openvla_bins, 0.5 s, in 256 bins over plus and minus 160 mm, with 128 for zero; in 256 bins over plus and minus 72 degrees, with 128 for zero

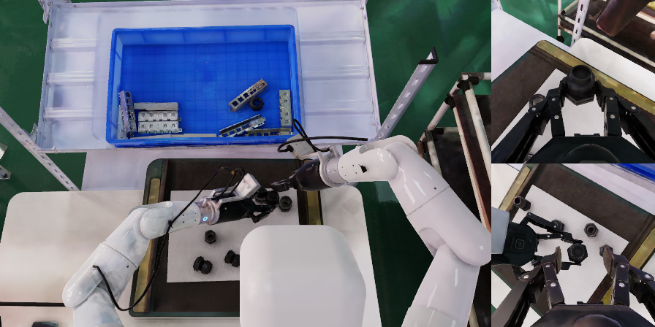R 99 49 1225, -43 14 89, 79 -42 45, 54. L 76 106 1306, 72 -8 69, 54 69 -48, 40. Camera 1441, 0 -41 -91

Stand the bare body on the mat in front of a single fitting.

123 146 151 125 128 127 147 128 127 128 128 128 128 0
